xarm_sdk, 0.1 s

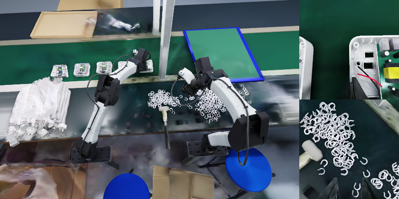R 286 -203 171, 32 36 -87, 74 -67 -1, 28. L 571 44 23, 61 3 -79, 2 -100 -2, 2. Camera -162 0 928, 46 -2 -89, -6 -100 -1
right.set_servo_cartesian([286.3, -203.3, 171.0, -179.4, -29.0, 47.6])
right.set_gripper_position(241)
left.set_servo_cartesian([571.1, 43.7, 22.9, -178.4, -37.9, -0.1])
left.set_gripper_position(16)

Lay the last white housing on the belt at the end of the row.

right.set_servo_cartesian([286.2, -203.3, 171.0, -179.4, -29.0, 47.7])
right.set_gripper_position(242)
left.set_servo_cartesian([574.1, 41.1, 18.7, -179.1, -38.7, 0.2])
left.set_gripper_position(0)
